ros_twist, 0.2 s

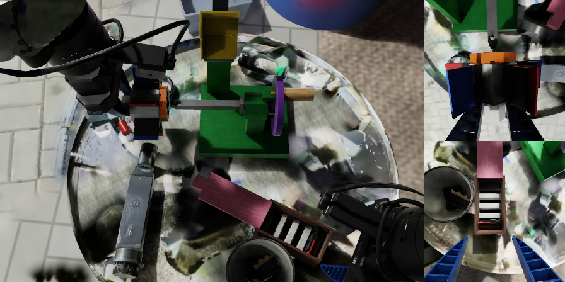R 277 -153 79, 17 37 -91, 90 -43 0, 72. L 496 190 109, 0 -23 -97, -100 -2 1, 30. Camera 126 34 797, 41 1 -91, 3 -100 0

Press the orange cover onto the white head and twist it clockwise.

right_twist: {linear: {x: 0.000, y: 0.000, z: 0.000}, angular: {x: 0.00, y: 0.00, z: 0.00}}
right_gripper: {position: 0.072}
left_twist: {linear: {x: 0.001, y: -0.016, z: -0.002}, angular: {x: 0.00, y: 0.00, z: 0.00}}
left_gripper: {position: 0.000}
